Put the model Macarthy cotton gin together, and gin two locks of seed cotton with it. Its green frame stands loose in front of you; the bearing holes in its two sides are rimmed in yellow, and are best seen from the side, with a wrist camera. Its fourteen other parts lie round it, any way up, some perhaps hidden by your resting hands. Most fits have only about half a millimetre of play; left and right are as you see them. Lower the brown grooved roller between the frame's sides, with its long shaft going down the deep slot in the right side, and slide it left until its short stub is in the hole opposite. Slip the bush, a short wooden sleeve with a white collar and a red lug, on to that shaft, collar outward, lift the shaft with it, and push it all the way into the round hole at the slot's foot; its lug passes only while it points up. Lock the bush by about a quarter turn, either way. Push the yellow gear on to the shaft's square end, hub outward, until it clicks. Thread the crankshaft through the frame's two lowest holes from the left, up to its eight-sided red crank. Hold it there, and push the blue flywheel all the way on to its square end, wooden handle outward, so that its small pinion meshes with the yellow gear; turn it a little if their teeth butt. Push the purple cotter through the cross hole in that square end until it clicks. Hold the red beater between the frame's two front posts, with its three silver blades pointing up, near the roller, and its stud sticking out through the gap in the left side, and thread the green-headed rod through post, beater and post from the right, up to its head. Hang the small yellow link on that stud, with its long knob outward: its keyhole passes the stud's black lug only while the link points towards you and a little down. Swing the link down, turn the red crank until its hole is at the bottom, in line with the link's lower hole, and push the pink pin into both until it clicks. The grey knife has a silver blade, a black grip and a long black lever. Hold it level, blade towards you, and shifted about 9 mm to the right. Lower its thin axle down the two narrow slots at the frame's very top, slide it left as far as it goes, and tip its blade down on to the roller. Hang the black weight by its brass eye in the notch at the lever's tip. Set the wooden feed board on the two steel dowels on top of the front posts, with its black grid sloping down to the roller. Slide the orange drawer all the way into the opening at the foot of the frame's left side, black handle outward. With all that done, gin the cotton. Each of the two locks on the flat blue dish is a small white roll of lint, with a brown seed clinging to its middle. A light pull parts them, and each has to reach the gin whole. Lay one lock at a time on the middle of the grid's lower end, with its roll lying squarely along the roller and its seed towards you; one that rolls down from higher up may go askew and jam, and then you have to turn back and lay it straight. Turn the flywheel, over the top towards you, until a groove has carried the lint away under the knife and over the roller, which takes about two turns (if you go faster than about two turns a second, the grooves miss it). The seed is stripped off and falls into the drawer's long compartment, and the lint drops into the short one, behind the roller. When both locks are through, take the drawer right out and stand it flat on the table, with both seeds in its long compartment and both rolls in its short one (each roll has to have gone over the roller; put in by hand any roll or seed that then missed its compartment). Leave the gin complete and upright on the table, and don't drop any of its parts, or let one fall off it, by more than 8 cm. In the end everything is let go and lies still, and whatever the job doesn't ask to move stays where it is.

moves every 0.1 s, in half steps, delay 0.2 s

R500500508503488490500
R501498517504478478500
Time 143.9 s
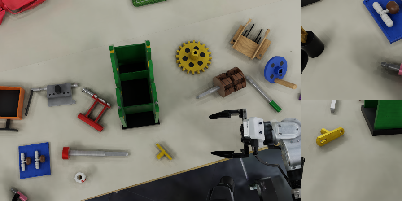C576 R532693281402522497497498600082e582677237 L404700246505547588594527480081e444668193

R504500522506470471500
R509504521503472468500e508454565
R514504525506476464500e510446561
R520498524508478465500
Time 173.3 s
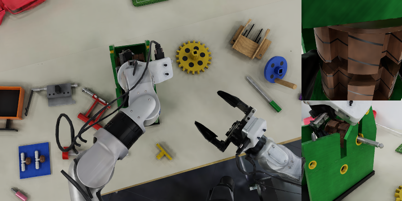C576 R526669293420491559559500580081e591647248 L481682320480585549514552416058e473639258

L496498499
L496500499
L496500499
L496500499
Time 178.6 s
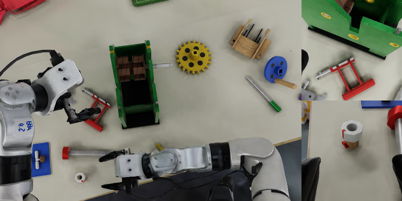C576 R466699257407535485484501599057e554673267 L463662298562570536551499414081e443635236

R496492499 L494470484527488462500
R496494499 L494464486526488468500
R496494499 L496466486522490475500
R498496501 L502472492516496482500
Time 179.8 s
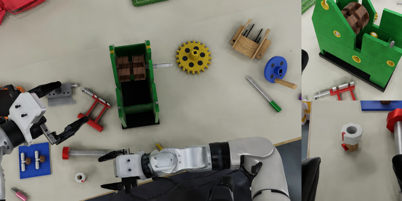C576 R466699257407534485484500599057e554673267 L456657292571537561565501424081e436639220

L502488499504500493500
L501490498502500494500
L501490498
L502492499
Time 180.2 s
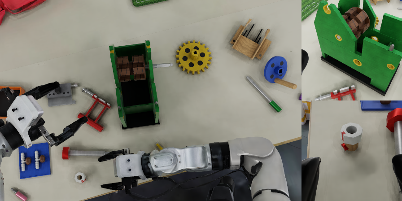C576 R466699257407534485484500599057e554673267 L456656292571535562565502424081e436639219

L500494500
hold
hold
hold
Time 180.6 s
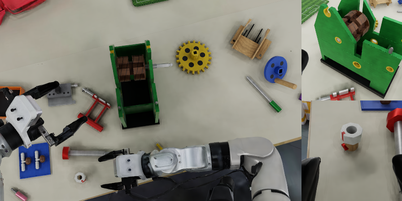C576 R466699257407534485484500599057e553673267 L456655292571533562565501424081e436639218

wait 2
R475504493501498498500
R455508489501496498500
R458514494
R470524502
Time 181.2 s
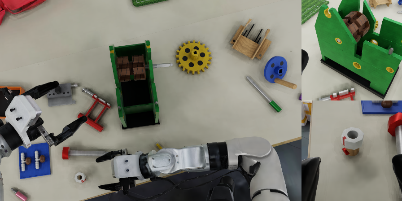C576 R463698256407533483482500598057e552673267 L456655292571533562566501425081e436639218

R475522499
R474520497
R480518498501498498500
R484514498
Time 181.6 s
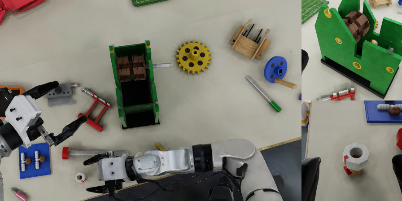C576 R456701255408534483482500598057e544675266 L456655292571533562566501425081e436639218

R488510499
R490510499
R490512497
R490512497
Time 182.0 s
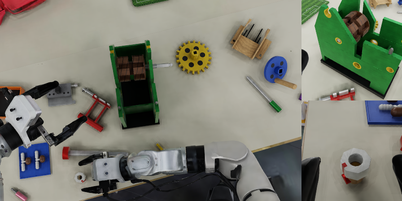C576 R453702255408535482481500598057e540675265 L456655292571533562566501425081e436639219

R489510495
R493510496
R499506498
R501504498
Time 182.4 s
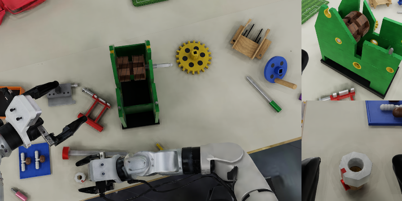C576 R451703255408535482481500598057e539676264 L456655292571533562566501425081e436639219

R501502496
R501504498
R501504498
R501502498
hold
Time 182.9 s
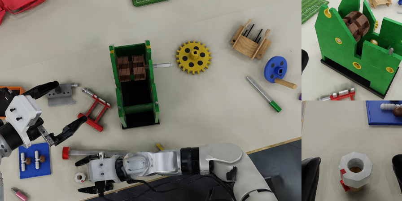C576 R451704255408535482481500598057e538676264 L456655292571533562566501425081e436639219

hold
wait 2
R500500500500500500460
R500500500500500500460
R500500500500500500460
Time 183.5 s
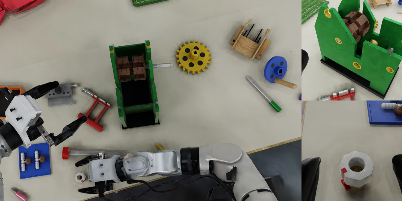C576 R451704255408535482481500598043e538676264 L456655292571533562566501425081e436639219

R500500500500500500475
R500500500500500500475
R500500500500500500475
R500492500
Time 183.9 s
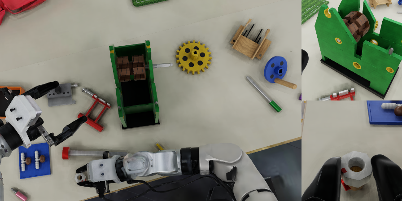C576 R451704255408535482481500598025e538676264 L456655292571533562566501425081e436639219

R500482500
R502458501
R501440504
R501454502
R500476500
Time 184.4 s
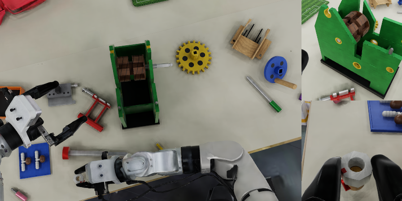C576 R451698254408535482480498598025e538674265 L456655292571533562566501425081e436639219

R501496504
R500498506
R500498506
R500498506
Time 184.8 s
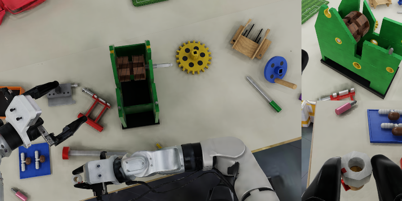C576 R451695254408535481480499598025e539673267 L456655292571533562566501425081e436639219

R500498506
R501498504
hold
hold
hold
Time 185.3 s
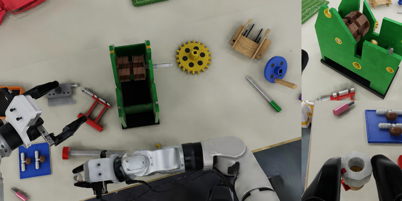C576 R451695254408535482481500598025e540673267 L456655292571533562566501425081e436639219

hold
R523494513486506504490
R547488526472512511490
R564478531464514517490
R566468525465512519490
R553468517474508518490
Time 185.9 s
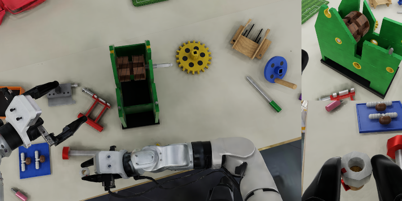C576 R457696258406532484487509599025e545674266 L456655292571533562566501425081e436639219

R556470516479508517490
R563474518479510515490
R573472521479510517490
R549474510484506514490
